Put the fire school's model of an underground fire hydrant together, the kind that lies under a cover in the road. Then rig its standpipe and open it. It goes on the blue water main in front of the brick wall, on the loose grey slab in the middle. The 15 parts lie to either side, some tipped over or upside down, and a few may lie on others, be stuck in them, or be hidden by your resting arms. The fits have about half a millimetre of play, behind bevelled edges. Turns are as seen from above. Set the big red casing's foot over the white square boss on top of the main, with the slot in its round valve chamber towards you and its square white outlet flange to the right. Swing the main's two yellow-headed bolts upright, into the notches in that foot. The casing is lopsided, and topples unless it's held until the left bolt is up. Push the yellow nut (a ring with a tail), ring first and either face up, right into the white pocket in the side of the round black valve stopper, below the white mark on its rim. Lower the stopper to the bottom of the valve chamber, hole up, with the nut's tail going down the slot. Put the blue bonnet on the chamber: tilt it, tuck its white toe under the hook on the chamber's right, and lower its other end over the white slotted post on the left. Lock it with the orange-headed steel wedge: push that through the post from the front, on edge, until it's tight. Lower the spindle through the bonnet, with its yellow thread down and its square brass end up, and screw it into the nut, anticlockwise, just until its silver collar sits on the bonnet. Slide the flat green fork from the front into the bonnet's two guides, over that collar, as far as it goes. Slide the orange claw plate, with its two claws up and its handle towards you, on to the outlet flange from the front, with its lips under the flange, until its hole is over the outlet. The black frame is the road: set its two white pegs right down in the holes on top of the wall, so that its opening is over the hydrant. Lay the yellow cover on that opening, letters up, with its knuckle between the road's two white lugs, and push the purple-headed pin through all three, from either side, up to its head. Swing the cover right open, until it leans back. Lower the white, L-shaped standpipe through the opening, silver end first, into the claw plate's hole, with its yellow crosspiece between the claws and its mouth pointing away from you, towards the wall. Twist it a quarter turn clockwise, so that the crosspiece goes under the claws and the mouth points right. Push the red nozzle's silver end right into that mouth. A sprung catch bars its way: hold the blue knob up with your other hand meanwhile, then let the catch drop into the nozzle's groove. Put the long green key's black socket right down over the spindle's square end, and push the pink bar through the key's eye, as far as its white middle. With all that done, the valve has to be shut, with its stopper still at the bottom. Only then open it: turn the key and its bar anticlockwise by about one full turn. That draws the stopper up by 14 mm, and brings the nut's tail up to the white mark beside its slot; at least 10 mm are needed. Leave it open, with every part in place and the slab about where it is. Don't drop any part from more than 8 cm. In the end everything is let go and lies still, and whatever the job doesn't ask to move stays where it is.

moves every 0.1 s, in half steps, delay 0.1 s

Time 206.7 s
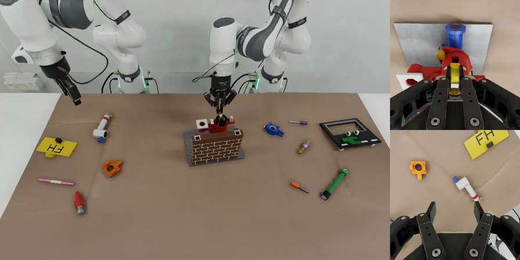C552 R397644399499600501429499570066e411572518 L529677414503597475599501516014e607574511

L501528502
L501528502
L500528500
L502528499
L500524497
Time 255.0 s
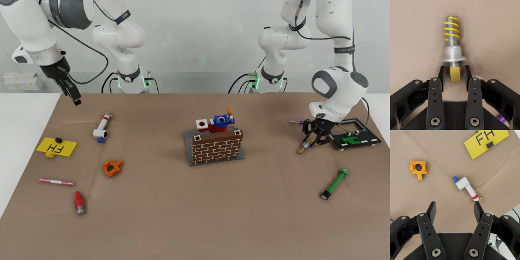C552 R397644399499600501429499570066e411572518 L632713399485598491438498579033e619577495

L498498497498506501467
L499498498500504500467
L500498497500502500470
L502498499500500500485
L502498499500500500486
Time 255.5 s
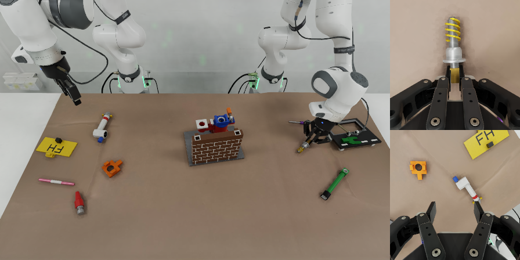C552 R397644399499600501429499570066e411572518 L632713399485598490440498580014e619577495

L502498499500500500486
L502498499500500500486
hold
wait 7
L501474502
L501448502
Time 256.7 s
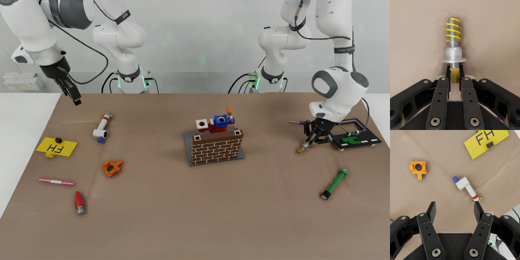C552 R397644399499600501429499570066e411572518 L632713399485598490440499580014e619577496

L494408502501498502490
L488372507
L453348514506472511490
L422338521510448523490
L396352526517428535490
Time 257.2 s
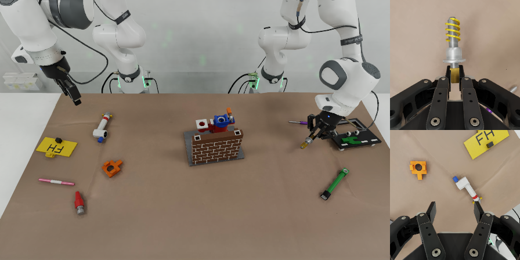C552 R397644399499600501429499570066e411572518 L627697396479597491436493577014e619575503

L381370527524418543490
L376394524530412548490
L379410522535410551490
L382420519543412551490
L387424518548414551490
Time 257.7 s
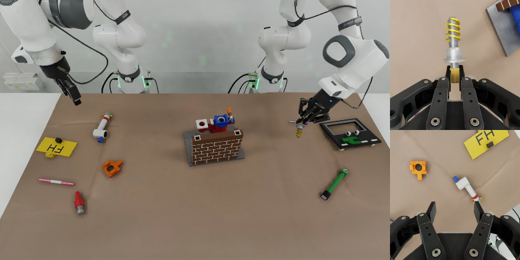C552 R397644399499600501429499570066e411572518 L606675398456590491414462533014e618573515

L388426517553416550490
L390426518558418551490
L390426518563424550490
L389428521568428551490
L389428521573432550490
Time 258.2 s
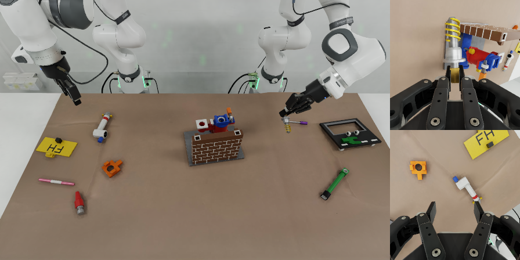C552 R397644399499600501429499570066e411572518 L585663399433573491431433473014e618573518

L388430520578434550490
L385430519583440549490
L384432521585444550490
L378434523588450547490
L371436523591454548490
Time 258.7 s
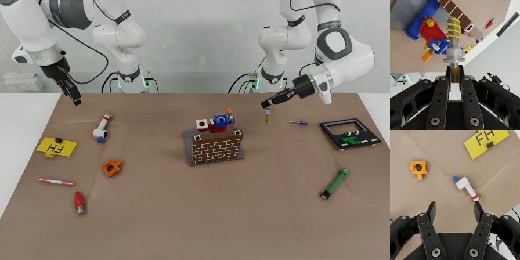C552 R397644399499600501429499570066e411572518 L563649400414551492474443422014e617573518

L357444526593462546490
L346452528593468546490
L362492525576478534490
L381532520559484522490
L426570510539490510490
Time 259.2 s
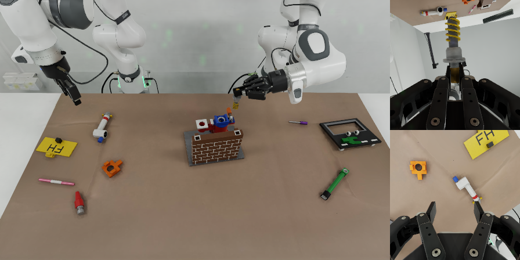C552 R397644399499600501429499570066e411572518 L535638403404527494502485401014e615573516

L461588505527492505490
L487584503518494501490
L498576501510494500490
L500552503506496498490
L499532506504496499490
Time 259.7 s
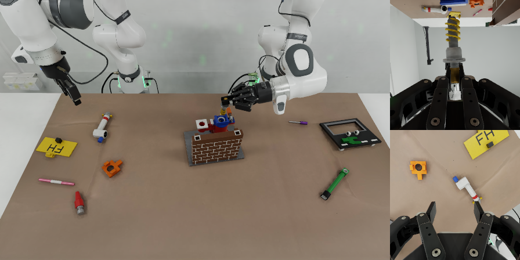C552 R397644399499600501429499570066e411572518 L528650403403524495505498400014e613574509

L501518507504496499490
L501512507
L501512507
L501512507
L501512507
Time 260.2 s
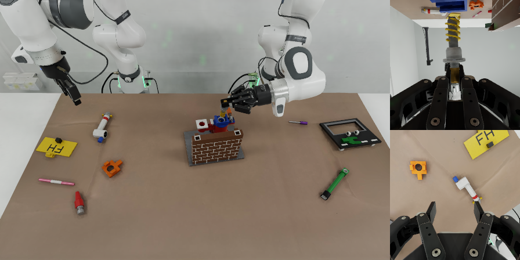C552 R397644399499600501429499570066e411572518 L528652403403524494505498400014e612574507

L501508507
L501502507
L501498504
L502494503
L502494503
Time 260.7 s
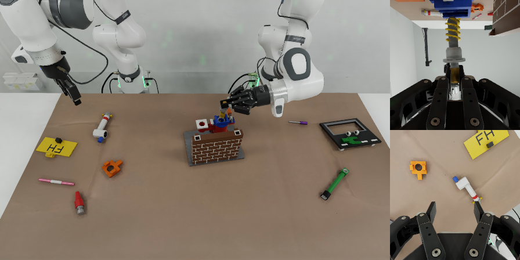C552 R397644399499600501429499570066e411572518 L528653403403524494507500400014e613574507

L502494503
L501494504
L501494504
L501496504
hold
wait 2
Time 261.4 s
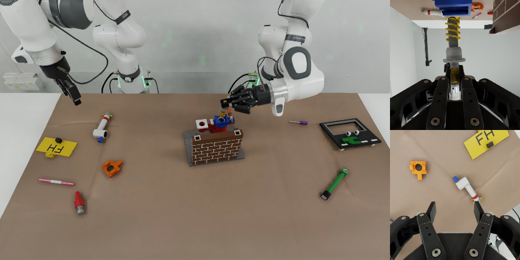C552 R397644399499600501429499570066e411572518 L528653404403524493507499400014e613574508

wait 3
L496502498499500498490
L494504499498498497490
L494510499
L494514499
L496514501
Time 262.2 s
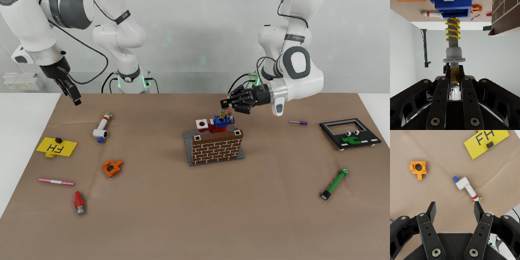C552 R397644399499600501429499570066e411572518 L528654404404525492508499400014e613574508

L496516501
L497520500
L496520498
L495522497
L493526495
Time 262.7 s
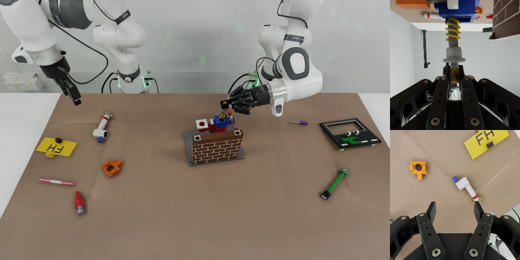C552 R397644399499600501429499570066e411572518 L529655404404526492508500400014e613574508

L493526495
L492528493
L493532491
L491530489
L491534489
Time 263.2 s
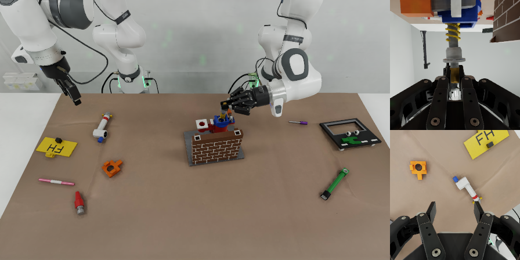C552 R397644399499600501429499570066e411572518 L529657405404526492509500400014e613574508

L490536487
L491536489
L491540489
L491544492
L491546492
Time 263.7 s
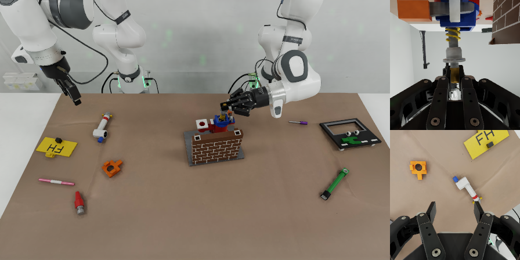C552 R397644399499600501429499570066e411572518 L529658405404525491509499400014e613574507

L491552492496504498490
L492558493498506497490
L492560493498506497490
L494554492
L492546493
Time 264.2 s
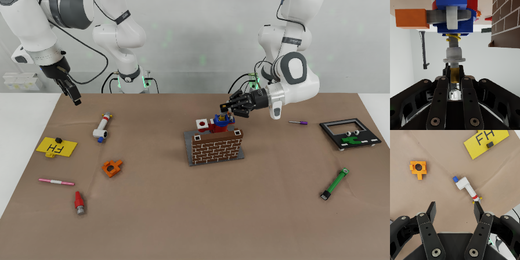C552 R397644399499600501429499570066e411572518 L528661405404525491509499400014e612574506

L493538495
L492528493
L494520492
L494510492
L495502494
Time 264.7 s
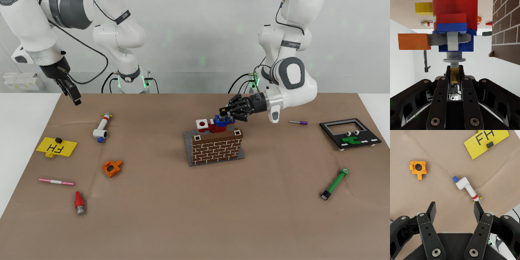C552 R397644399499600501429499570066e411572518 L528666405404526492508498400014e611575502

L496494495
L499492496
L502492499
L502492499
L502492499
L502494499
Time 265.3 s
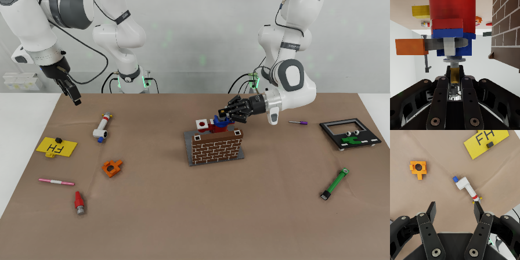C552 R397644399499600501429499570066e411572518 L527667404404526492507498400014e611575500

L503494500
L503496500
hold
hold
hold
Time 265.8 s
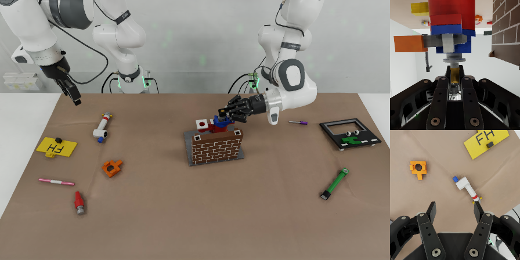C552 R397644399499600501429499570066e411572518 L527666404404526493507497400014e611575500

hold
L503508500
L503514500500498497490
L503514500
L503520500501498494490
L501528502501498492490
L503528500501498492490
L501534502501498492490
L500536503500498490490
L500536503500498490490
L500532503501498492490
L501526504499498493490
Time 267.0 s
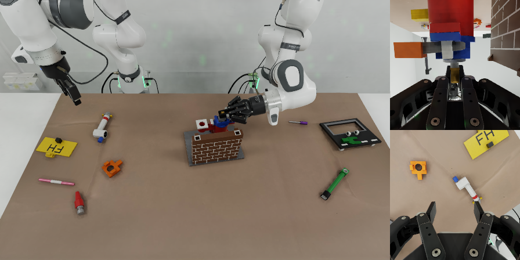C552 R397644399499600501429499570066e411572518 L528668403404528492507498400014e610576500

L501524504499498493490
L501522504499498493490
L501522504501498494490
L501520504
L501518504
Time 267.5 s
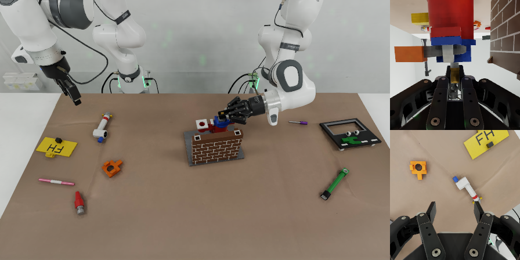C552 R397644399499600501429499570066e411572518 L527669403405529492508497400014e610576500

L501516504
L500500500500500500490
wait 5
L500500500500500500514
L500500500500500500513
L500500500500500500513
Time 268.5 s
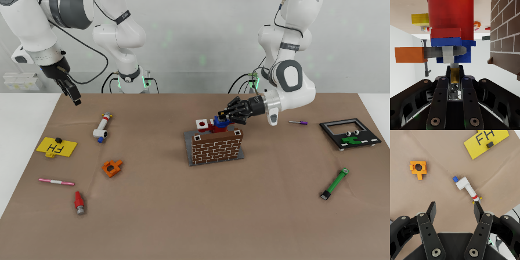C552 R397644399499600501429499570066e411572518 L527669403405529492508497400018e610576500

L500500500500500500505
hold
hold
hold
hold
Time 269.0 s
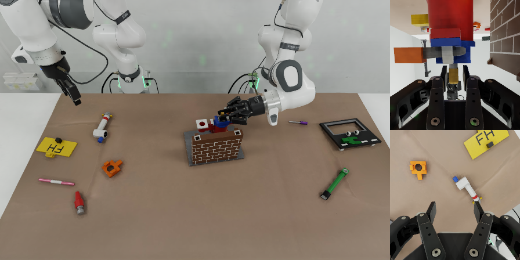C552 R397644399499600501429499570066e411572518 L528669403405530492508497400027e610576500

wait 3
L524492504
L548486506
L567478521486506496500
L578470538473510491500
L568464548446520484500
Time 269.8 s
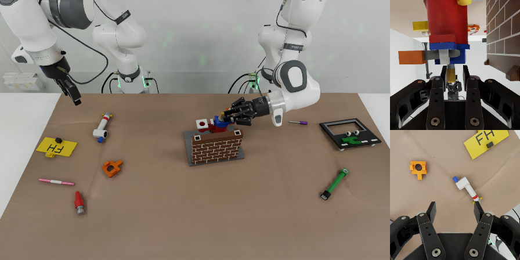C552 R397644399499600501429499570066e411572518 L533670403406532493506494400027e611575501

L555462556427528479500
L541464555415534473500
L534470550411538468500
L529474546410542467500
L523476545410544467500
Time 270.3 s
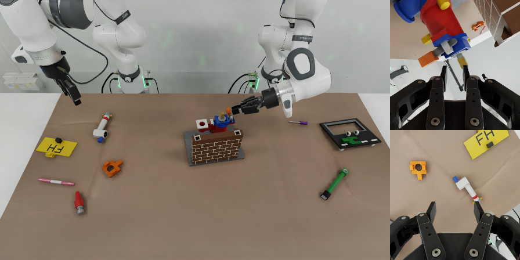C552 R397644399499600501429499570066e411572518 L541667408410543495481450416027e615574511

L521478542413548467500
L519480541414552466500
L518480539414556466500
L515480539417558466500
L511478537418562468500
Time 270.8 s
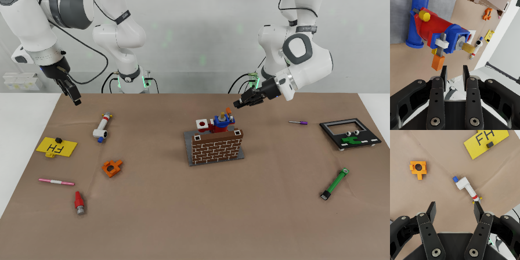C552 R397644399499600501429499570066e411572518 L544664413419559496446423467027e616573521

L510478535421564468500
L508476532424568468500
L505476529426570467500
L500472523428572467500
L495470517431574468500
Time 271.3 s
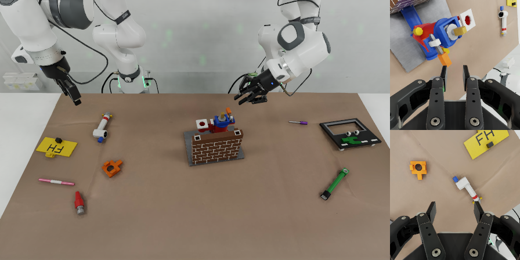C552 R397644399499600501429499570066e411572518 L546662417431573498431436533027e618574528

L492470512434578468500
L491470507437580468500
L488472502441584470500
L487474500444586471500
L486478498449588471500
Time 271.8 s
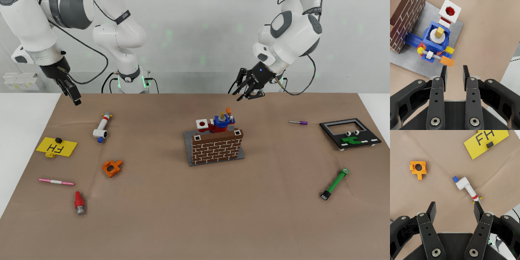C552 R397644399499600501429499570066e411572518 L544658418446584497454474585027e618574529

L483482495454590470500
L483488491460592468500
L482492486464594467500
L478494482468596469500
L477494480472598468500
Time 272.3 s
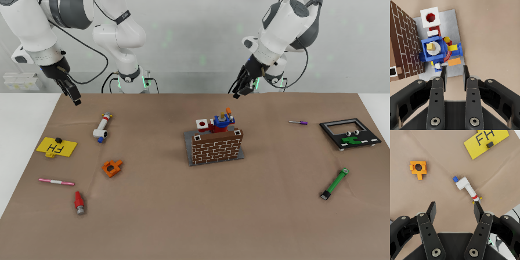C552 R397644399499600501429499570066e411572518 L543654417462593496510508599027e618574527

L475496479475600469500
L475494479478600469500
L474494477482600468500
L476494476485600468500
L473496473489600470500
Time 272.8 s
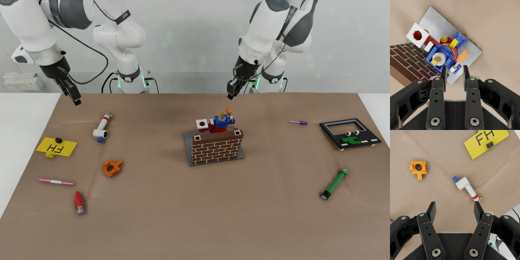C552 R397644399499600501429499570066e411572518 L539654414480598498570516569027e614573518

L472498471492600471500
L470502465496592472500
L467506462500582474500
L467522462504554482500
L469540464504530489500
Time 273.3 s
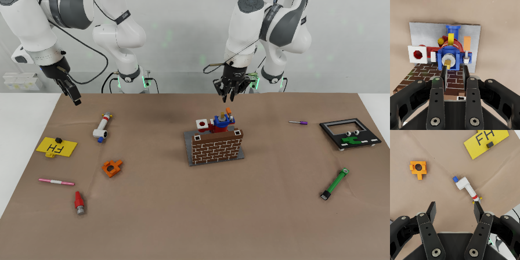C552 R397644399499600501429499570066e411572518 L534654408496600499599504516027e607575507

L480548475502512493500
L490550485502506496500
L495530491
L500512497
hold
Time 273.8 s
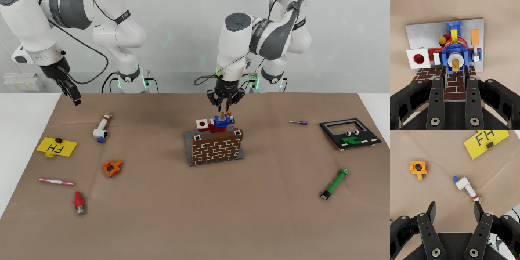C552 R397644399499600501429499570066e411572518 L531662404499600501600501507027e602577500

L503498500
L503498500
L503498500
L503498500
L504498502
L504498502
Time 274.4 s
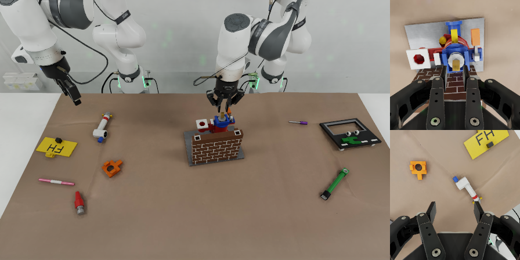C552 R397644399499600501429499570066e411572518 L530663404500600501600500506027e602577499

L506498501
L506498501
L506498501
L504498502
L502498503
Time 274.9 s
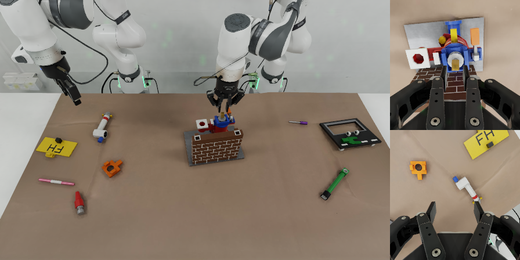C552 R397644399499600501429499570066e411572518 L531663404500600501600500506027e602577499

L501498504
L501498504
hold
hold
hold
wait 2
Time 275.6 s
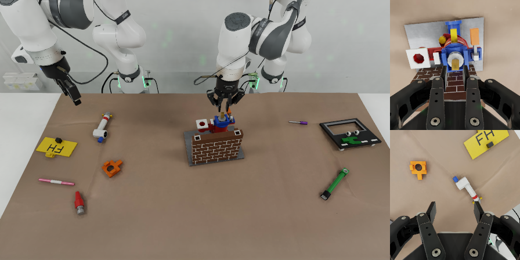C552 R397644399499600501429499570066e411572518 L531662404500600501600500506027e602576500

hold
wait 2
L499516498
L499532498500498500500
L499536498
L499536498
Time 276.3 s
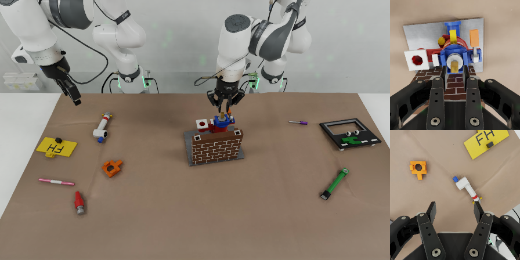C552 R397644399499600501429499570066e411572518 L531664405500600501600500506027e602576500

L498530497
L496528495
L497520492
L497514492
L495510491
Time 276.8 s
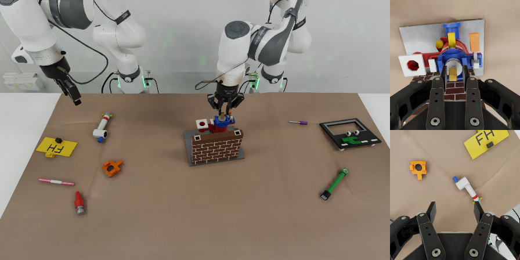C552 R397644399499600501429499570066e411572518 L532669406500600501600500506027e602576500

L494506492
L494506492
L494506492
L494506492502498499473
L494506492502498499473
L494506492502498499475
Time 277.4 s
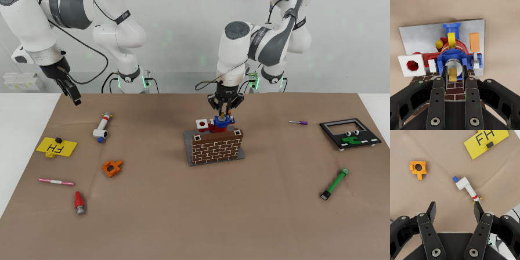C552 R397644399499600501429499570066e411572518 L532669406500600500600500506019e602576500

L494504492502498499486
L494504492502498499486
L495504494502498499486
L496504495
L496504495
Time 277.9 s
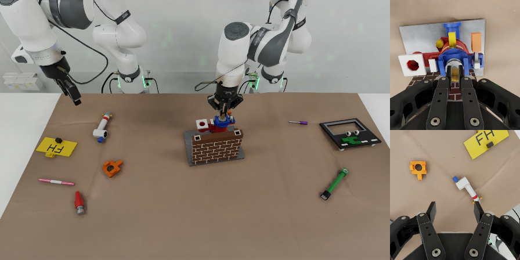C552 R397644399499600501429499570066e411572518 L531669405500600501600500507014e602577499

L496504495
L496504495
L496504495
L498504497
L498504497
L498504497
L498504497
L498504497
L498504497
L498504497
L498506497
L498508497
L498508497
L498508497
L498508497500480500490
L498510497500462500490
L498510497500428500490
L498510497500404500490
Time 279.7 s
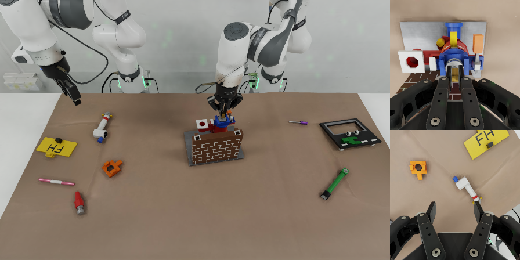C552 R397644399499600501429499570066e411572518 L531669405500600501598500520014e602577499

L499512496500384500490
L500512497502374499490
L503514498502368499490
L503514498502364499490
L504514499502364499490
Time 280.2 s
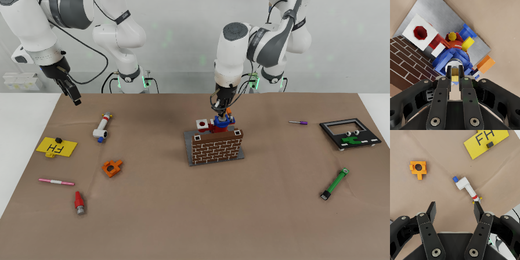C552 R397644399499600501429499570066e411572518 L530669405499600501555500584014e602577498

L506514501502364499490
L507514502503364498490
L507514502503364498490
L508514504503364498490
L507514505503364498490
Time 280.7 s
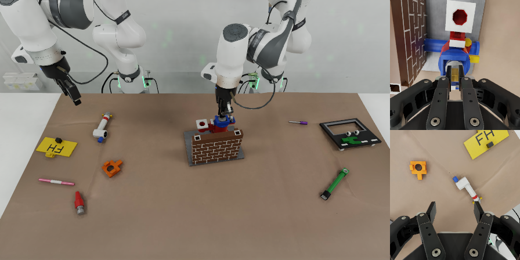C552 R397644399499600501429499570066e411572518 L530670404498600501467499594014e601577498

L508512507503364498490
L507512509503364498490
L506514511503364498490
L504512512503364498490
L503512513503366498490
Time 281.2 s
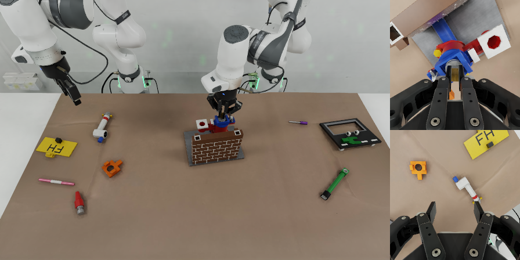C552 R397644399499600501429499570066e411572518 L530671403498600500405498530014e601577497

L503512513503366498490
L503512513503366498490
L501512514503364498490
L501512514502368499490
L498512514502372499490
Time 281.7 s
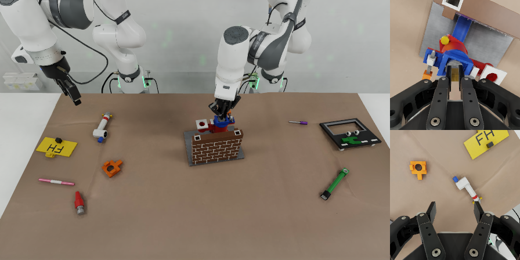C552 R397644399499600501429499570066e411572518 L531671403499600500418500443014e601577497

L497510512502396499490
L494510512500416500490
L494510512500448500490
L493510511500474503490
L493510511500490503490
